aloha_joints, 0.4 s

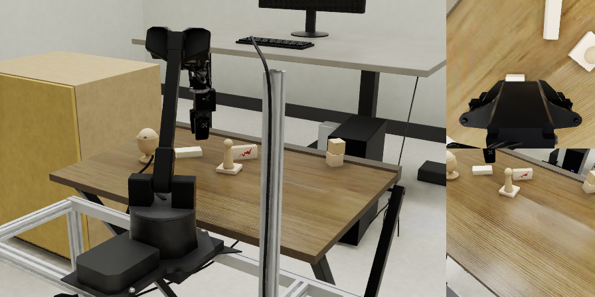R joints 28 34 -20 -4 73 72, 381 201 60, 2 1 -100, -68 -73 -2, 40. Camera -605 -507 449, 79 52 -33, 55 -84 0
[0.492, 0.600, -0.352, -0.069, 1.268, 1.264, 0.76]

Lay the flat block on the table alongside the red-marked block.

[0.548, 0.623, -0.370, -0.073, 1.266, 1.330, 0.79]
